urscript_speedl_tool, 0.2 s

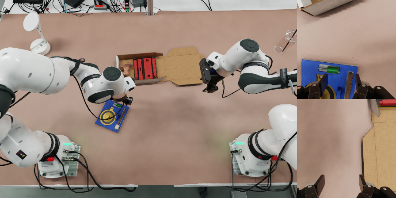R 296 899 412, -25 97 -2, -8 1 100, 70. L -167 967 331, -4 100 -2, 97 3 -25, 57. Camera 1037, -1 94 34, 100 1 0

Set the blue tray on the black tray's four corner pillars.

speedl(in_tool([0.000, 0.000, 0.000, 0.00, 0.00, 0.00]), a=5) # right
rq_move(56) # right
speedl(in_tool([-0.082, -0.021, 0.010, 0.01, 0.01, 0.09]), a=5) # left
rq_move(94) # left
